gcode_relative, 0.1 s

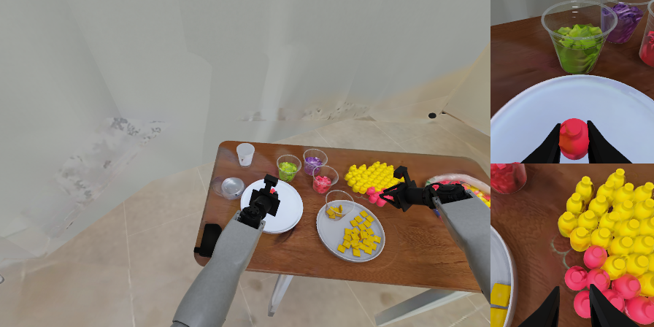R 649 -471 72, 55 42 -72, 59 -81 -2, 25. L 670 -58 62, 78 -44 -45, -49 -87 1, 22. Base. Camera 157 58 819, 66 -2 -75, -2 -100 0

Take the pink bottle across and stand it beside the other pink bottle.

T1 G91 G1 X0.1 Y-0.5 Z-0.2 A-0.1 B0.0 C-0.1 S25.9
T2 G91 G1 X0.3 Y0.5 Z0.0 A0.0 B0.0 C0.0 S18.2
